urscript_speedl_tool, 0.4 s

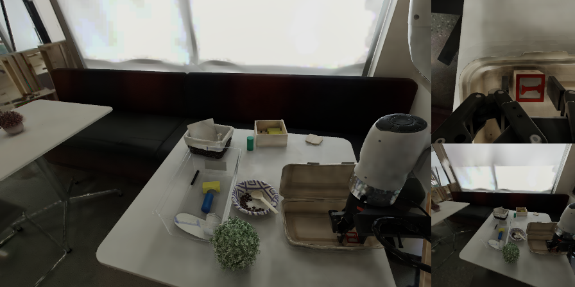R 312 563 348, -1 100 -2, -99 0 11, 49. Camera 589, -4 56 83, 100 8 0

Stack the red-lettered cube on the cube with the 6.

speedl(in_tool([0.002, 0.000, 0.000, 0.00, 0.00, 0.00]), a=5)
rq_move(237)
